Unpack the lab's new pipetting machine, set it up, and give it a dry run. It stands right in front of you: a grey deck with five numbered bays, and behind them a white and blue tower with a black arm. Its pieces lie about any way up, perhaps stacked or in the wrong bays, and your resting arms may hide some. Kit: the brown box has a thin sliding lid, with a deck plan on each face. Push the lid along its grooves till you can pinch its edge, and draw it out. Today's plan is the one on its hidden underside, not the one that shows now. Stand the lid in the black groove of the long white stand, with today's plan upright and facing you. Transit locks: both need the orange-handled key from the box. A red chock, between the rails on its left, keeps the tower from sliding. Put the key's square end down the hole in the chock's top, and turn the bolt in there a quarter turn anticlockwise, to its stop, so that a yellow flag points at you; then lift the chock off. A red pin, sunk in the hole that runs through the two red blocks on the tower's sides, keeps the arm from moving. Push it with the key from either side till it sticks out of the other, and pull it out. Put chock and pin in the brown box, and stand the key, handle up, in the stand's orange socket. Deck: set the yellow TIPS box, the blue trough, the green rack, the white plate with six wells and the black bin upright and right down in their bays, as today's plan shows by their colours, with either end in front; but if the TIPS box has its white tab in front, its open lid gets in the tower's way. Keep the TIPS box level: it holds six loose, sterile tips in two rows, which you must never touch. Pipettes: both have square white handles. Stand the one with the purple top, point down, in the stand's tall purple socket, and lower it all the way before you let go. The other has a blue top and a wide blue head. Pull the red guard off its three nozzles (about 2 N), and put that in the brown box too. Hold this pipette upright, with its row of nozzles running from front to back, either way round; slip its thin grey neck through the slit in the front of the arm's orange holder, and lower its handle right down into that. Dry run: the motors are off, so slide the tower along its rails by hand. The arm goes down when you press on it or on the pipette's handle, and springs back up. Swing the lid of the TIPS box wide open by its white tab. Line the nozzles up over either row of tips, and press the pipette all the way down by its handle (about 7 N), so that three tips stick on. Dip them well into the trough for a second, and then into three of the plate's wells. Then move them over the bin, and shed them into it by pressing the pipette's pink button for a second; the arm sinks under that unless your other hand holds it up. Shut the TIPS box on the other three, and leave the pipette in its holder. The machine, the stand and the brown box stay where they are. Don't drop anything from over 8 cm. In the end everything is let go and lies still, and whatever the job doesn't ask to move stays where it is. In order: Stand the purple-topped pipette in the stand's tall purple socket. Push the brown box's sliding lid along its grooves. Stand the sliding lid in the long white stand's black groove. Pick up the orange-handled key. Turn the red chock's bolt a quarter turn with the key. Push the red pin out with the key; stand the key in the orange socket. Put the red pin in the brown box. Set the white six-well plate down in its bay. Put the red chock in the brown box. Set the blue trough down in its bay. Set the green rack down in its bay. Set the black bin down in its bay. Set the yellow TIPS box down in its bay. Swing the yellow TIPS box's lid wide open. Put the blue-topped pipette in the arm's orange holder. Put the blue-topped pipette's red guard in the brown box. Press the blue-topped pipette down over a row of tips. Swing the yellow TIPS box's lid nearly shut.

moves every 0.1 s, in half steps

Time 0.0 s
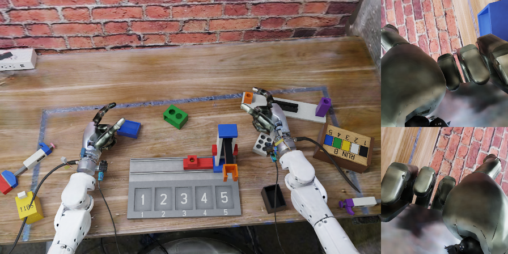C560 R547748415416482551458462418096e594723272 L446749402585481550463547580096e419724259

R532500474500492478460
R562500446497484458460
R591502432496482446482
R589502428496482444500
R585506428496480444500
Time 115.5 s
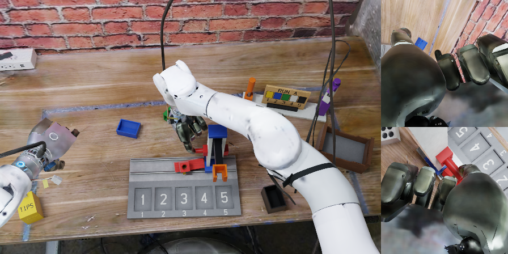C560 R502752372530569434499431427011e543658324 L418716356472591531526476593058e385691227

R496498500
R496498500
R496498500
R496498500
R496498500
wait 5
R488500499
R476500498
R468500498
R466500498
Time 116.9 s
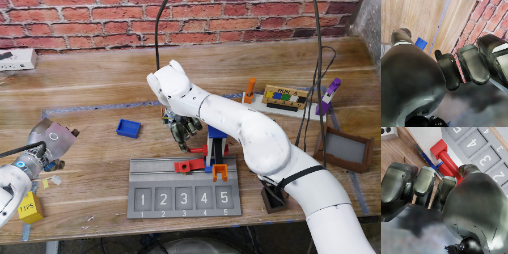C560 R498751372530569435499432427011e538660322 L418716356472591531526476593058e385691227

R466500498
R466504496
R476504494
R487506491
R498502496
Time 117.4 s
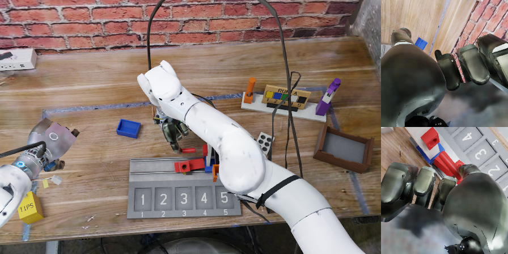C560 R493752372530570435500432427011e528664316 L418716356472591531526476593058e385691227

R502500498
hold
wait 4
R504456506506498496493
R507410513512496495493
R518372525519494493493e564380536
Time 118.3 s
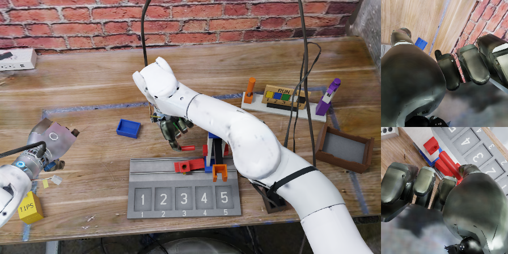C560 R493742371533571438499434425011e534655320 L418716356472591531526476593058e385691227

R522364534519494493493
R518370531519494491493
R514374527519496491493
R514376523519496493493
R514374523519496493493e504406476
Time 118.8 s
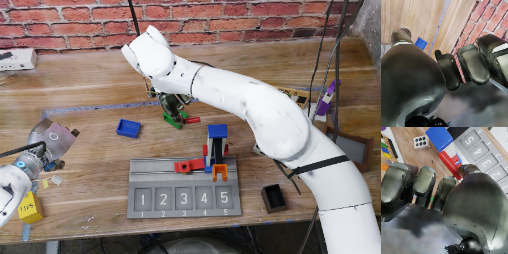C560 R496713376540576449499445417011e541633321 L418716356472591531526476593058e385691227

R539392523519498493493e524400476
R568404529523500492493
R599460517516508495493
R612506508510514501493
R620536498506514502493e589458494
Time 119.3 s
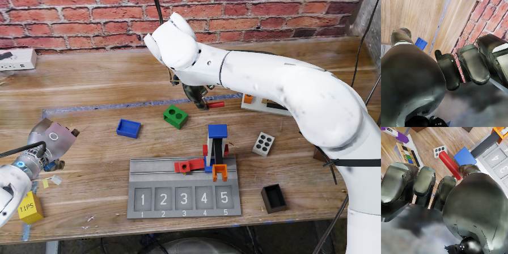C560 R514703379540581457495455411011e555616318 L418716356472591531526476593058e385691227

R618542498506514502493e581464490
R622538502506514498493
R620540500506516500493
R617544496504516502493
R617546494504516502493
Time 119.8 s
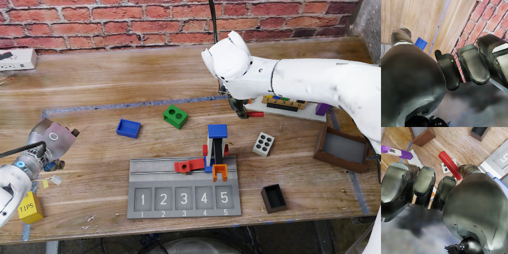C560 R541714379534584457485460410011e574612316 L418716356472591531526476593058e385691227

R617546496506514502493
R617546496506514502493
R615548494504516504493
R613550494504516504493
R613554496502516502493
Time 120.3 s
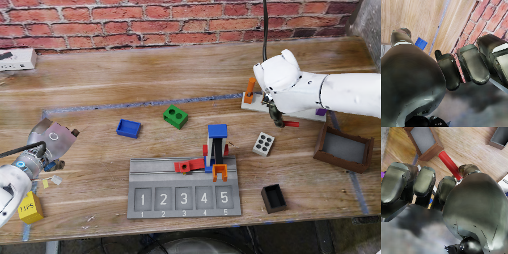C560 R568726379527587458476464410011e592616313 L418716356472591531526476593058e385691227

R611556496502516502493
R609560495502514504493e567542481
R609562493502514504493e566546478
R607566489500516504493
R607566491502516504493
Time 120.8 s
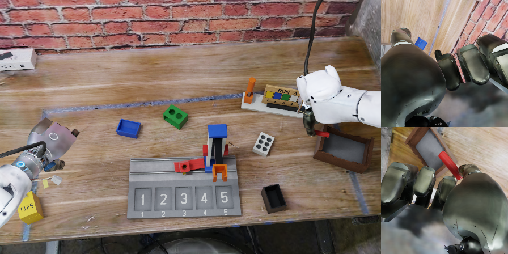C560 R593740380520588458467466412011e606625308 L418716356472591531526476593058e385691227

R607564493502516504493
R609564491502516504493
R609564493502516504493
R609564493502516502493
R611566494502514502493
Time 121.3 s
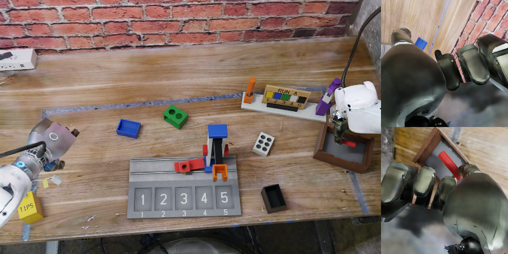C560 R616753380513590458459467415011e614634304 L418716356472591531526476593058e385691227

R609566493500514502493
R571542491500510502493
R529518492e511520493
hold
hold
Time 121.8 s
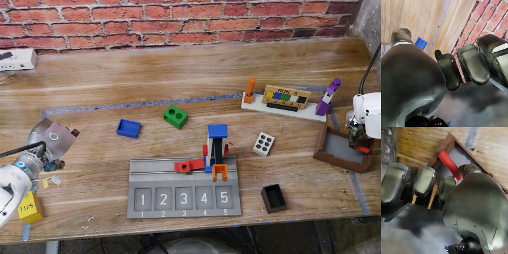C560 R629761379510590458455467417011e618641302 L418716356472591531526476593058e385691227

hold
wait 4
R498508500498500502493
R498516500494500504493
R498534498492500503493
R498546500494500504493
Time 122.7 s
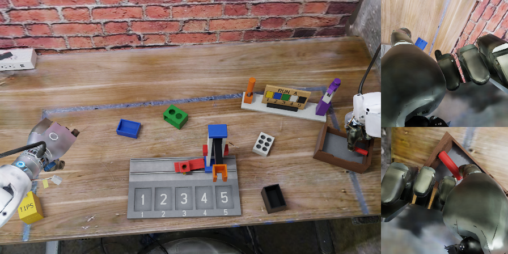C560 R629764379508589455455463419011e616643304 L418716356472591531526476593058e385691227

R498552498
R500550500
R498532500
R496514498
hold
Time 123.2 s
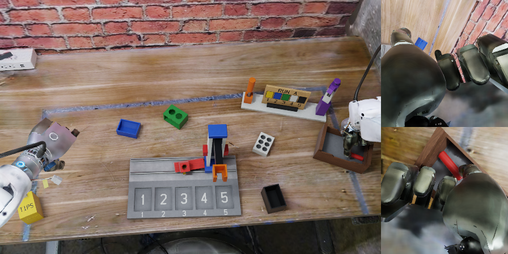C560 R629773378507588454455461420011e614649307 L418716356472591531526476593058e385691227

R498498504
R498498504
R498498504
R498498504
R498498504
R498498504
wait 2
R500500502500500500521
R500500500500500500521
R500500500500500500514
hold
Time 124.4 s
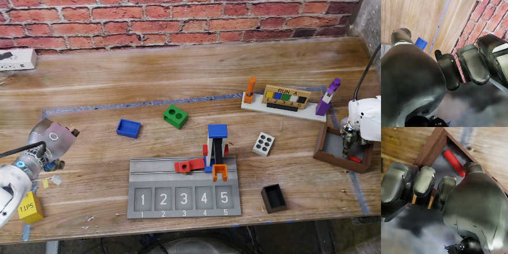C560 R629772379507588454455461419026e614649307 L418716356472591531526476593058e385691227

hold
hold
hold
hold
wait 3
R500474498
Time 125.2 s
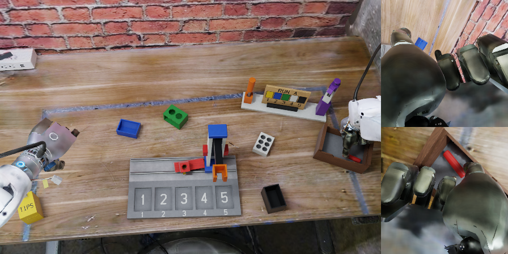C560 R629772379507588454455461419026e614649307 L418716356472591531526476593059e385691227

R500446498
R502428504
R502424506
R502452504
R502478504
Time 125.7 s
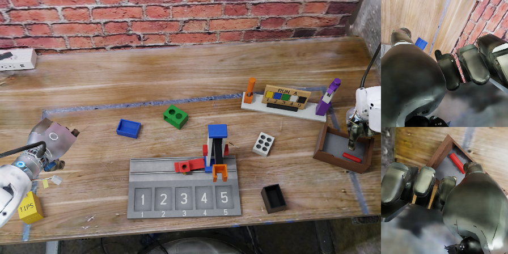C560 R629759379507589454456461419026e617641303 L418716356472591531526476593059e385691227

R502498498
R504500498
hold
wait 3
R484482497490480501540
R464464496480458503540
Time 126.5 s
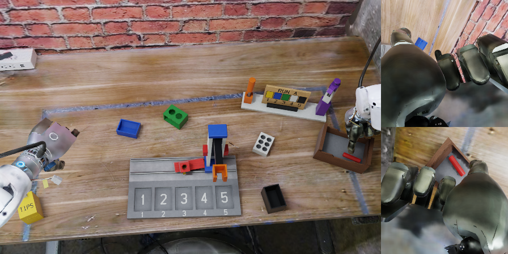C560 R627757377511586450464456418054e616640304 L418716356472591531526476593059e385691227

R454450503476448502532
R455448507478448500514
R457450507478450500507
R453450507478450502500
R451454513481448507500
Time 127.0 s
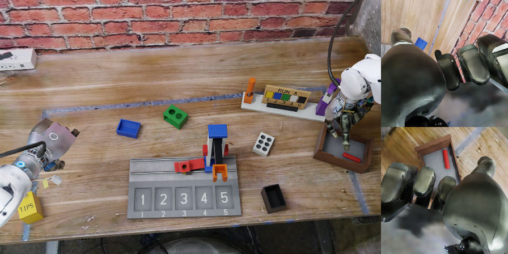C560 R616745377533575443503438421076e609636309 L418716356472591531526476593059e385691227

R449458513483446509500
R447466518489448513500
R442472524495448518500
R442480532504450524500
R439488536508454531500
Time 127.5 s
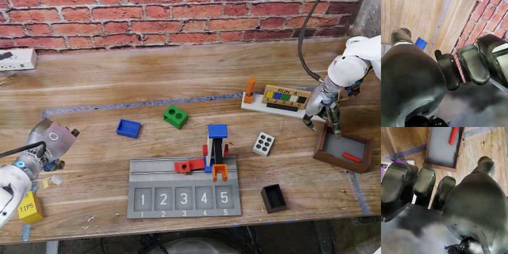C560 R604738381546577456543438435077e603637315 L418716356472591531526476593059e385691227

R437490536512456533500
R433492535516456531500
R424486533520458527500
R415482534524458526500
R412498526537460521500e570488449
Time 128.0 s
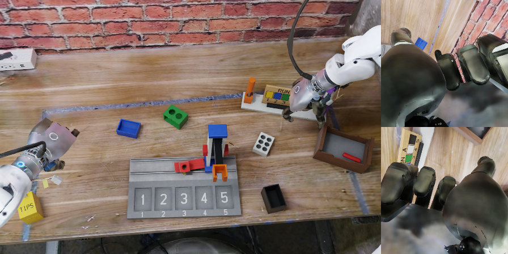C560 R589737389538591486578460452077e601639316 L418716356472591531526476593059e385691227

R413514518545468515500e595500426
R416546494551478512500
R421570483554486508500
R432594467552492504500
R437610460550496503500
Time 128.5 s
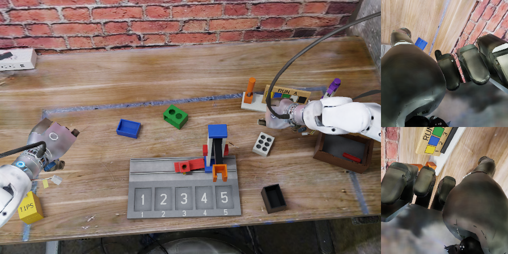C560 R571750395535584542588487454077e623647296 L418716356472591531526476593059e385691227

R439618454550498501500
R441626450548498501500
R459594451522498504500
R481560457
R495510492
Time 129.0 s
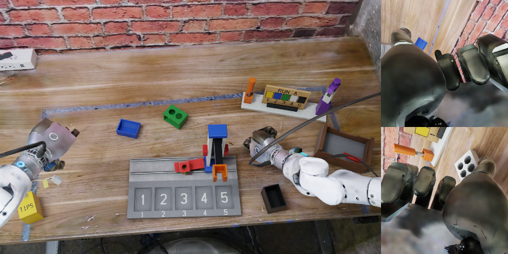C560 R563769388534571562588499453077e624663294 L418716356472591531526476593059e385691227

R496496504
R496498504
hold
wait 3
R502510504
R503520508
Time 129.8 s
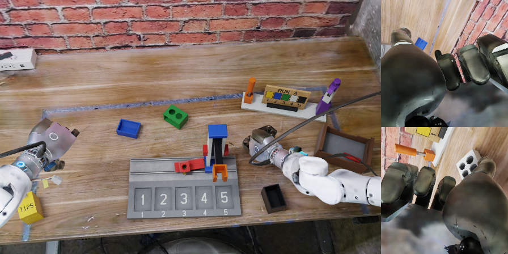C560 R563769389533571562588500453077e623663295 L418716356472591531526476593059e385691227

R507532511500502500500
R507540513
R505544510
R505542508
R502526504
